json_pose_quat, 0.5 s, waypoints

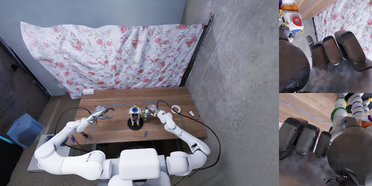R 520 -106 219, 12 27 -96, -99 7 -10, 28, tips -45 -137 236, -46 -176 240, -20 -140 138, -1 -142 133, 16 -149 128. L 474 221 311, 25 -58 -77, 87 -22 44, 42, tips -88 136 214, -88 192 219, -43 152 124, -25 150 119, -8 162 111. Camera -118 13 1284, 65 -4 -76, -6 -100 1
{"right": {"position": [0.520, -0.106, 0.219], "rotation": [0.137, -0.681, 0.717, 0.059], "gripper": 0.028, "thumb": [-0.045, -0.137, 0.236], "index": [-0.046, -0.176, 0.240], "middle": [-0.020, -0.140, 0.138], "ring": [-0.001, -0.142, 0.133], "little": [0.016, -0.149, 0.128]}, "left": {"position": [0.474, 0.221, 0.311], "rotation": [0.329, 0.778, 0.531, -0.066], "gripper": 0.042, "thumb": [-0.088, 0.136, 0.214], "index": [-0.088, 0.192, 0.219], "middle": [-0.043, 0.152, 0.124], "ring": [-0.025, 0.150, 0.119], "little": [-0.008, 0.162, 0.111]}}

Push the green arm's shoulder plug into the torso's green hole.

{"right": {"position": [0.521, -0.097, 0.219], "gripper": 0.000}, "left": {"gripper": 0.045, "index": [-0.088, 0.191, 0.219]}}
